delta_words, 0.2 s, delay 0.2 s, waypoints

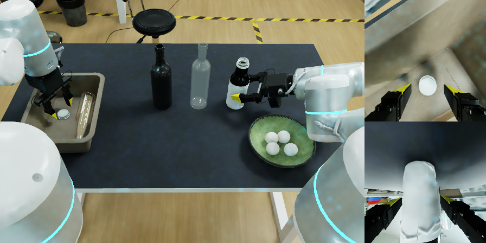R 192 717 777, -85 42 31, -34 -1 -94, 81. L -402 761 708, 0 100 0, 50 0 87, 65. Camera 789, 1 75 66, 100 -1 0

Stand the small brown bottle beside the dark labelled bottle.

R right 9 up 2 near 3 tipaway 0 open 1 L up 5 tipaway 0 open 1
